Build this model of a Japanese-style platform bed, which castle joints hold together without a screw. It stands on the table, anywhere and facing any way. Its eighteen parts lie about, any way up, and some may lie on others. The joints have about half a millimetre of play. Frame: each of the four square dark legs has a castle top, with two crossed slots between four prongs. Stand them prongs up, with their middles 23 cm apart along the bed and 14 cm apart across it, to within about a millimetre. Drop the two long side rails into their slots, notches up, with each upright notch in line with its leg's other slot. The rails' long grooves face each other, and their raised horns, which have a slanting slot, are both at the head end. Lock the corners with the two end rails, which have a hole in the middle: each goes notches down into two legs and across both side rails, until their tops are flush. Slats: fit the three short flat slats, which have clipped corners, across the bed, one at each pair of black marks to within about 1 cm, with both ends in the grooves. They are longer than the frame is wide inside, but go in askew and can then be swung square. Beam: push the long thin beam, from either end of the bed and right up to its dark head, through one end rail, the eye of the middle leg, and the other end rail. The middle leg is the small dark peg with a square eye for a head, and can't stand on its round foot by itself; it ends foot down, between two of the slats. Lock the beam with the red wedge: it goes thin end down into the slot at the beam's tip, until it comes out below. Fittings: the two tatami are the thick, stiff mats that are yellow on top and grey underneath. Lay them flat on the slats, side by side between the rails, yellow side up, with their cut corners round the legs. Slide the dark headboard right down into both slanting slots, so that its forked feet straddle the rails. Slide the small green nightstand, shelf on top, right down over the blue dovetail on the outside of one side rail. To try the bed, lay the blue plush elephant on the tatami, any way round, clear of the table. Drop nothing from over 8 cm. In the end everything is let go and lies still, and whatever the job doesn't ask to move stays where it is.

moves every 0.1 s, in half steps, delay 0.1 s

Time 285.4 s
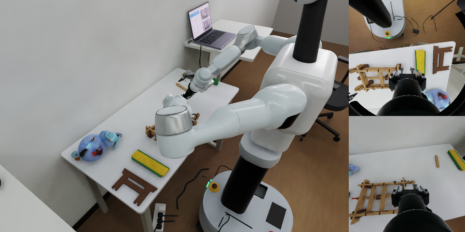C542 R509712515464587533569501573041e604617542 L488711433482597516433499426030e499595341

R509500567
R516502588502506499500
R511500563503506501500
R509504559
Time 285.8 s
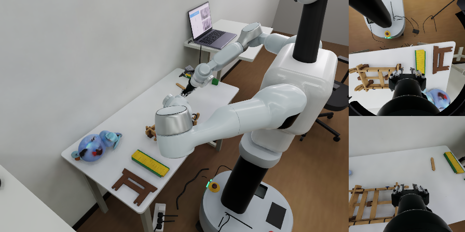C542 R510711528465587534570500571041e611614545 L488711433482597516433499426030e499595341

R509512567500504500500
R515516586500508500500
R510510558e528510505
R512512557e528512505
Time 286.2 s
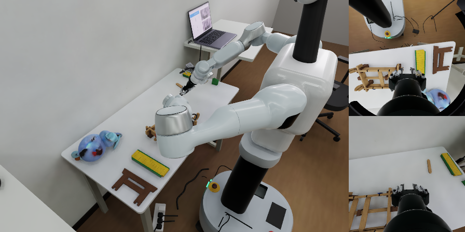C542 R511713540465587535572501570041e615614546 L488711433482597516433499426030e499595341

R512514564
R515516584502506499500
R511510560502506499500
R511512555
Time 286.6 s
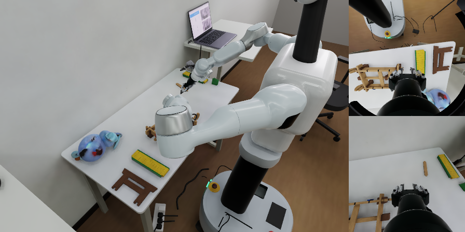C542 R513716551466587536573500569041e620615547 L488711433482597516433499426030e499595341

R512514564500502500500
R518518584500506500500
R515512558e517514500
R513512559e516516499
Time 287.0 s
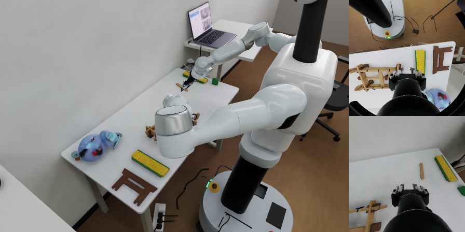C542 R514718561466587536573501568041e622615548 L488711433482597516433499426030e499595341

R512516564500504500500
R517518583502508499500
R511510555
R510510554
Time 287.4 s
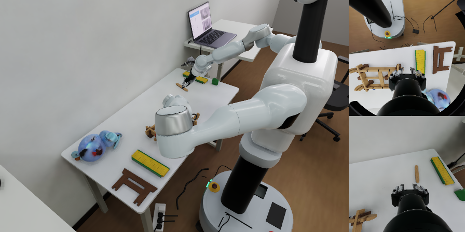C542 R516721574467587537575500566041e624617548 L488711433482597516433499426030e499595341

R509514559
R515514569500504500500
R514512556
R510518539
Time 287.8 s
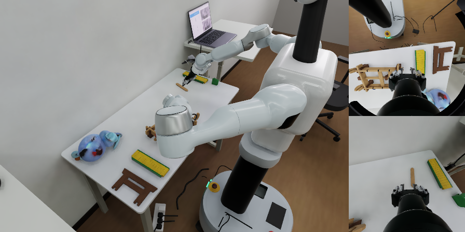C542 R517723583467587537575501566041e624618548 L488711433482597516433499426030e499595341

R506524527e497520495
R505524518500502500500e497520495
R502520513
R502516513
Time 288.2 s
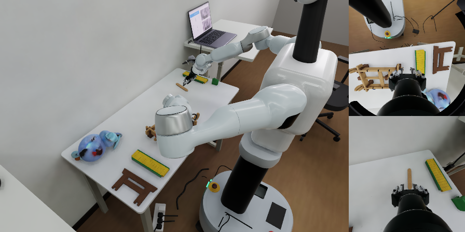C542 R519727590467587538576501565041e623620547 L488711433482597516433499426030e499595341

R501512512
R502512511
R502514511
R504514509
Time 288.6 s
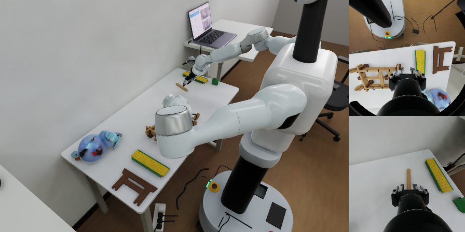C542 R519729592467587538576501564041e622621547 L488711433482597516433499426030e499595341

R504508507
R502504503
hold
hold
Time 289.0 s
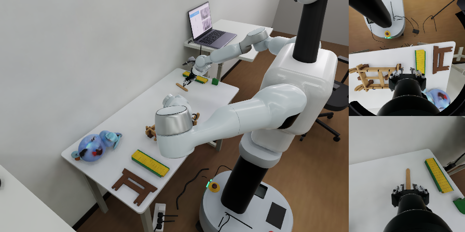C542 R519730593467587538576501564041e622622546 L488711433482597516433499426030e499595341

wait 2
R498514504
R494524506
R496526505
R497522502
R496518505
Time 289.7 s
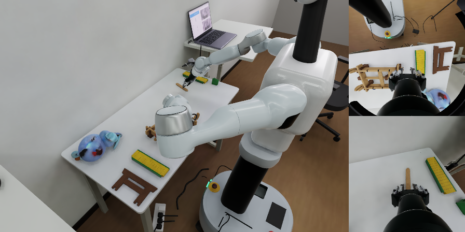C542 R518734594467587538576501565041e619624545 L488711433482597516433499426031e499595341

R496516505
R498514504
R497514502
R497514502
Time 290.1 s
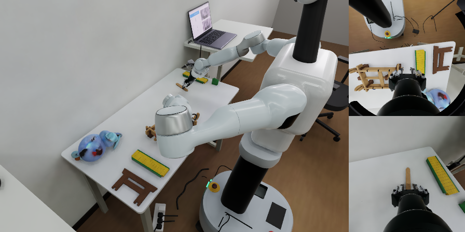C542 R518737595467587538576501565041e618625544 L488711433482597516433499426031e499595341

R497512502
R498506501
hold
R500500500500502500460
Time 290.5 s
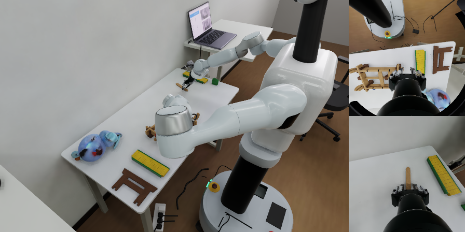C542 R518739595467587538576501565041e616626544 L488711433482597516433499426031e499595341

R500500500500502500460
R498500501500500500470
R498498501500500500478
R500498500500500500478
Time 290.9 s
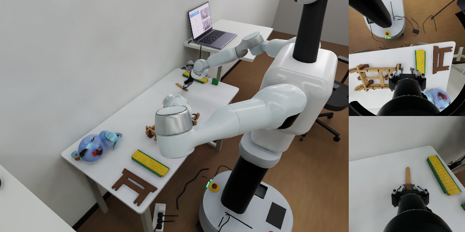C542 R518739595468587538577501564023e616627544 L488711433482597516433499426031e499595341

R500500500500500500478
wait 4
R499470491 L479508490497498495540
R498442482500498500490 L459516479493494490540
R494444487 L455514480493494493540
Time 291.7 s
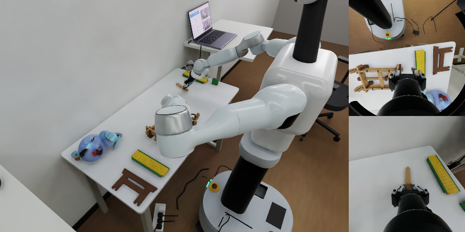C542 R518736594468587537576500565023e617625544 L486712432484598514433500426050e499595342

R498460472501494502490 L458514480493494493522
R500472447500488500490 L457518479492492491510
R498472432500486500490 L443522473491490489500
R499472433500488500490 L445524472491492489500e489490534
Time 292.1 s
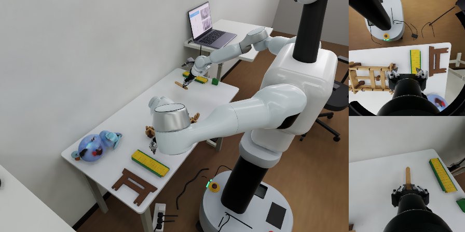C542 R516729585465587536573501569023e622621547 L478715428491599508436500423081e498595345

R499474431500486500490 L442524471491492489500e488488539
R500476432500486500490 L441522470491492489500
R500476432500488500490 L451530477493492493500
R499474433500488500490e518502502 L469542482495494496500
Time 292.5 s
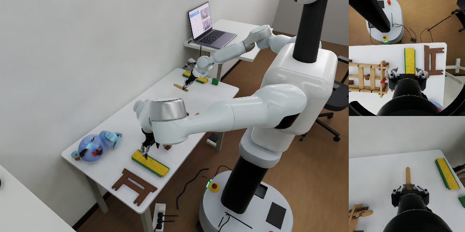C542 R516724571462587532566501575023e626619548 L468720423498600503440501420081e496594351

R496474430501486502490e517502500 L483546485495496496500e489504541
R498476429501486502490 L488528489e493488536
R500480428500486500490 L488508493
R498476432500488500490 L493498497
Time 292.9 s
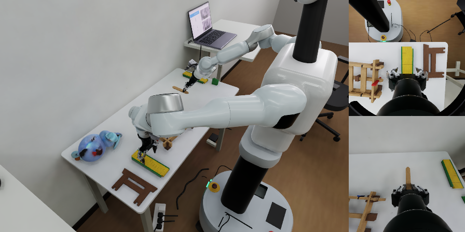C542 R515719557459587529558501581023e628618548 L465727421501600500441500419081e494595357

R498474432500488500490
R497476427500486500490 Le498474523
R498476429500486500490 Le497468528
R497480427500486500490 L495498496
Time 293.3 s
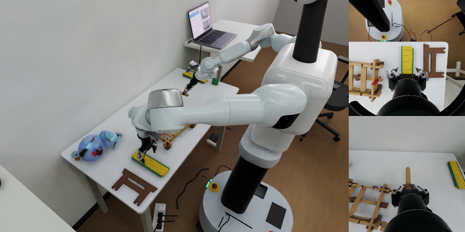C542 R514714543457587525551501586023e628617548 L465727422501600500442501419081e494593359

R496484426500486500490
R495488421500486500490
R495494421500486500490 Le500472529
R494500420500484500490 Le499466534
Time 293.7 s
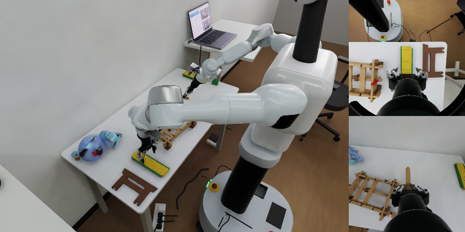C542 R514711531455587522544501590023e627617548 L465727421500600500442500419081e494592360

R495502421500484500490e480520492 L496498498
R497508420499486498490e477524491
R496510418499486498490
R495510417500484500490 Le501474531
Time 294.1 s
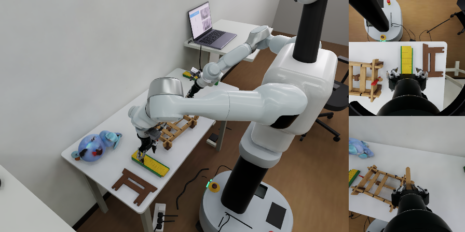C542 R513711515453587517534501594023e623620547 L465727421500600500442500419081e494588364

R496510416500484500490 Le502470535
R498512422500486500490 L496496498
R498510432500488500490
R499508445499490498490
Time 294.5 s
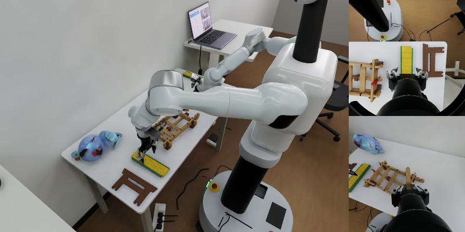C542 R512713500451586512525500597023e617622545 L465727421500600500442500419081e494585368

R500516461499492498490 Le503478529
R500524476 Le502476535
R502526482
R503522486500498500490
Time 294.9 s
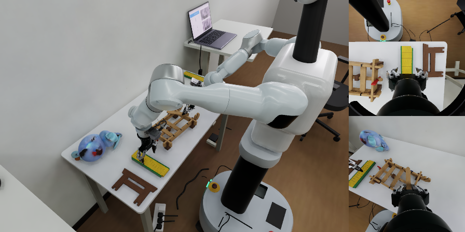C542 R511715493451587510521501598023e614624544 L465727421500600500442500419081e494583371

R502518489
R502518492 Le503482529
R501516490502498499490 Le503480534
R501516490
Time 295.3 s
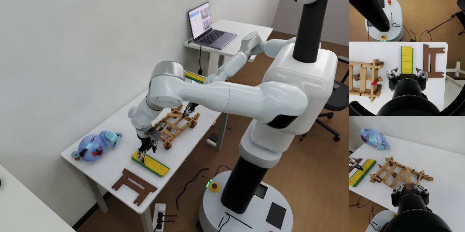C542 R511718491451587509520501598023e612626543 L465727421501600500442500419081e495581373

R502514492
R501508497
R500504500 Le502492518
Re507508500 Le501492516
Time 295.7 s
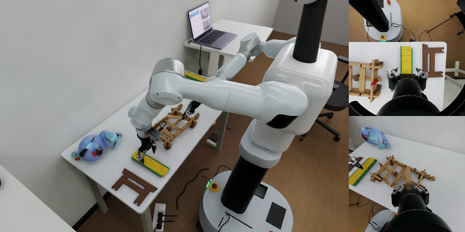C542 R511720490451587509519500598023e611627542 L465727421500600500442500419081e495580374

Re507508500
hold
hold
hold
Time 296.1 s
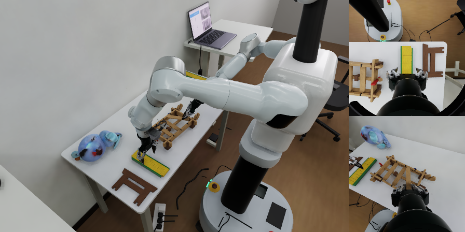C542 R511720489451587509519500598023e612628542 L465727421500600500442500419081e495579376

hold
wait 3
R500512500
R500522500
R503520498
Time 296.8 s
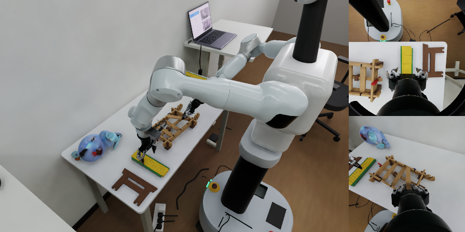C542 R511721491451586510520500598023e612629542 L465727421500600500442500419081e495579376

R503518493
R501518494
R503518493
R503516493499502498490
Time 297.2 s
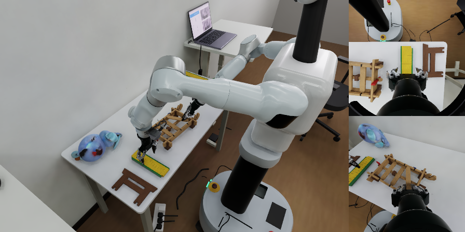C542 R511724491451586510520500598023e612630541 L465727421500600500442500419081e495579376

R503514493497506499490
R503512493499508498490
R504508495499508498490
R501504494500508500490
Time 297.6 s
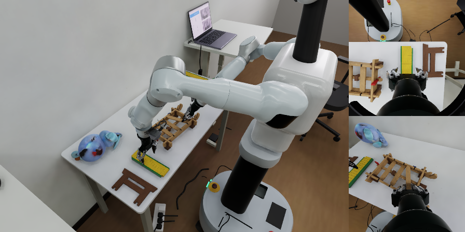C542 R511726490451587512524500597023e611632540 L465727421500600500442500419081e495579376

R501502494500508500490
R502502492499508498490
R502502492499508498490
R500502493500508500490
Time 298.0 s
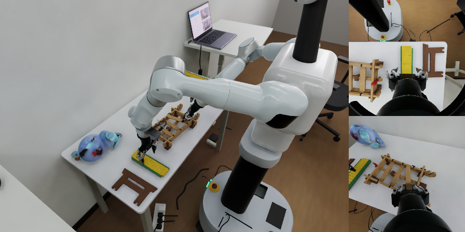C542 R511726490452587515530500595023e610633539 L465727421500600500442500419081e495579376

R501502494500510500490
R500504493497510499490
R500504493497510499490
R500504493500510500490e494520487
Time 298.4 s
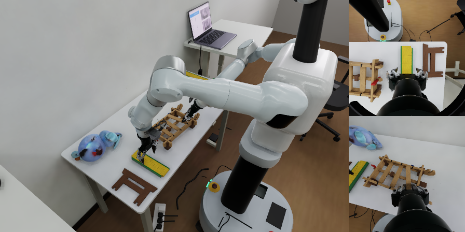C542 R511726490453587517536500593023e608635538 L465727421500600500442500419081e495579376

R500504493500510500490e494520487
R501504490497510499490
R501504490499510498490
R502504492500506500490
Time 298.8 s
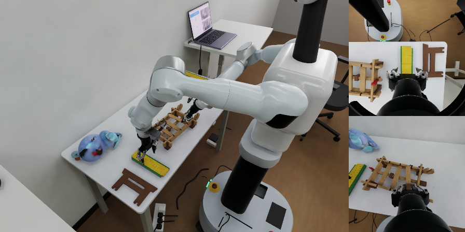C542 R511726490455586522544500590023e607638536 L465727421500600500442500419081e495579376

R502502492
R503502493
R501502494
R501502494
R501502494
R502502496
R502502496
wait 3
R497488499
R494474502
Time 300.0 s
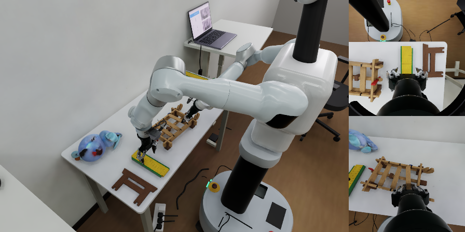C542 R511727489455586522545501589023e606639535 L465727421500600500442500419081e495579376

R487464506
R482458512
R484458516
R484458516
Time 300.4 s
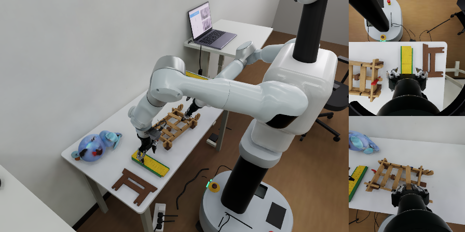C542 R510722489456587521544501590023e605637536 L465727421500600500442500419081e495579376

R483458514
R483456514
R487470513e493476507
R491482511e494482506
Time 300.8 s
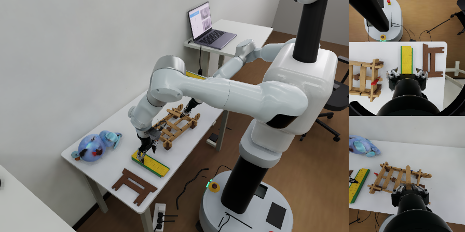C542 R508715489456587521545501589023e605634537 L465727421500600500442500419081e495579376

R495492511
R494494509
R496494508
R496494508
R497496507
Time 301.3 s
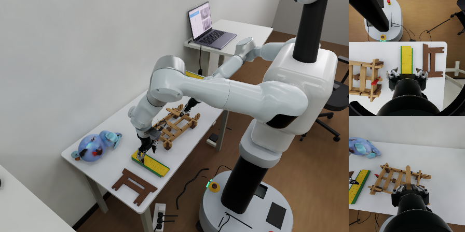C542 R508714490455587522545501589023e604632537 L465727421500600500442500419081e495579376

R497498507
R498498504
R498498504
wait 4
R506498498497488492490
R513498494494474484490
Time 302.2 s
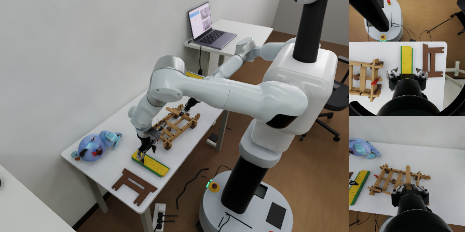C542 R508714490456587521543500590023e604631538 L465727421500600500442500419081e495579376

R513498501494472480490
R511500505494472480490
R504510507495482489490
R503516508499494496490
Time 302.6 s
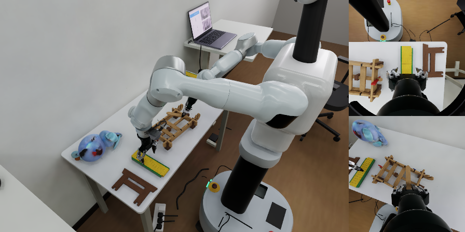C542 R511714489464593509525500597023e605626540 L465727421500600500442500419081e495579376

R508524502499496496490e491482501
R507522496e487478502
R503516501501496497490
R502514496
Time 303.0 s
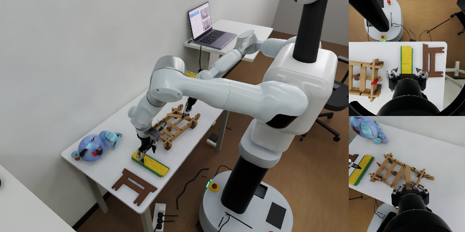C542 R511718490466594507522501598023e605623541 L465727421500600500442500419081e495579376

R502516496501496497490
R504514495e488482501
R504508495e490482499
hold
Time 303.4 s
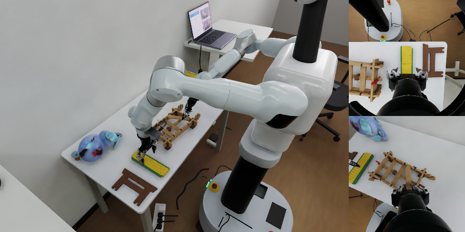C542 R512720490467594507520500598023e603622540 L465727421500600500442500419081e495579376

R499500496
R501502494
R501502494
R502502496
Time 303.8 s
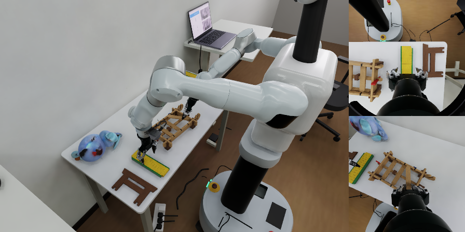C542 R512720490467594507520500598023e603621540 L465727421500600500442500419081e495579376

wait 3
R502512499
R502522499499500498490
R502520499
R500516500
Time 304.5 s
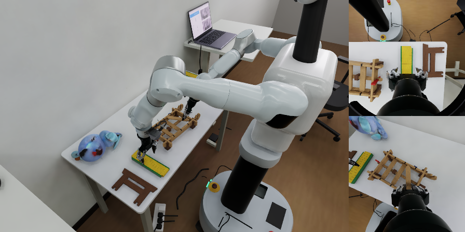C542 R512723489468594506520500598023e602622540 L465727421500600500442500419081e495579376

R500514500e490488499
R502516499e489484498
R498510501500502500490
R497508499500508500490
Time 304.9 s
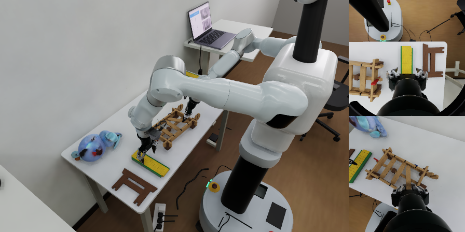C542 R512725489468595506520501598023e601621539 L465727421500600500442500419081e495579376

R500506500500510500490
R501504494500508500490
R498500497500508500490
R498500497500508500490
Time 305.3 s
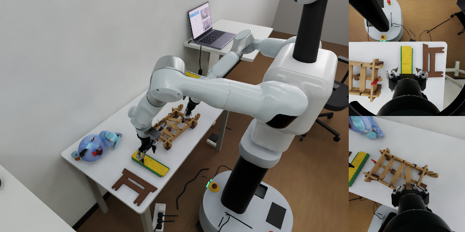C542 R512726489468595508526500596023e600622539 L465727421500600500442500419081e495579376

R499500498500508500490
R499500498500508500490
R500500500500508500490
R498500501500510500490
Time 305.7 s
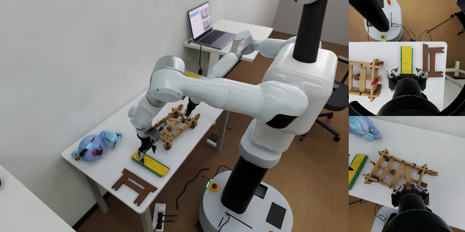C542 R512726489469595510532500595023e599623538 L465727421500600500442500419081e495579376

R498502501500512500490
R499502498500512500490
R501502497500510500490
R499502496500510500490
